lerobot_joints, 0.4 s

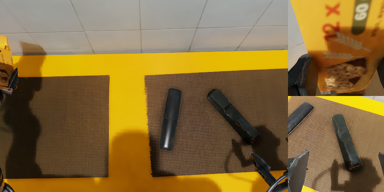R joints 21 -39 -70 -49 27 74 72, 169 -280 175, 74 30 -60, 38 -93 0, 80. L joints -25 62 27 -25 -9 74 -38, 338 325 210, 89 6 -46, -14 -91 -38, 58. Camera 149 0 701, 25 0 -97, 1 -100 0
{"right_j1.pos": 21.4, "right_j2.pos": -39.3, "right_j3.pos": -70.5, "right_j4.pos": -48.7, "right_j5.pos": 26.8, "right_j6.pos": 73.6, "right_j7.pos": 71.8, "right_grip.pos": 100, "left_j1.pos": -24.5, "left_j2.pos": 61.8, "left_j3.pos": 27.0, "left_j4.pos": -24.5, "left_j5.pos": -9.1, "left_j6.pos": 73.8, "left_j7.pos": -38.4, "left_grip.pos": 73}

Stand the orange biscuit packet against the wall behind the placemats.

{"right_j1.pos": 21.4, "right_j2.pos": -39.3, "right_j3.pos": -70.5, "right_j4.pos": -48.7, "right_j5.pos": 26.8, "right_j6.pos": 73.6, "right_j7.pos": 71.8, "right_grip.pos": 100, "left_j1.pos": -32.8, "left_j2.pos": 54.1, "left_j3.pos": 19.1, "left_j4.pos": -10.3, "left_j5.pos": -6.7, "left_j6.pos": 64.0, "left_j7.pos": -32.1, "left_grip.pos": 67}
